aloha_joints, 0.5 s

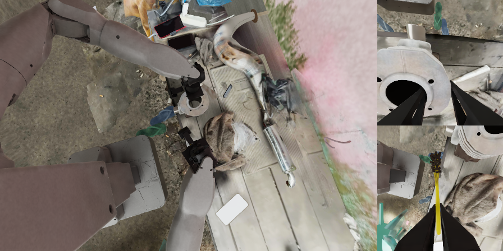R joints -34 -26 58 104 39 -42 91, 439 49 150, -9 21 -97, 95 31 -2, 9. L joints 38 57 -62 -98 -43 -47 71, 506 302 94, -2 2 -100, -8 100 2, 45. Camera 411 32 965, 4 14 -99, 96 -28 0
[0.657, 0.995, -1.076, -1.703, -0.747, -0.821, 1.247, 0.50, -0.586, -0.453, 1.019, 1.807, 0.674, -0.741, 1.595, 0.10]

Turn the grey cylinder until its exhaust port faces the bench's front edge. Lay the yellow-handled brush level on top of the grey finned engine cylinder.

[0.702, 0.996, -1.132, -1.702, -0.754, -0.789, 1.212, 0.00, -0.629, -0.462, 1.054, 1.804, 0.643, -0.753, 1.568, 0.00]
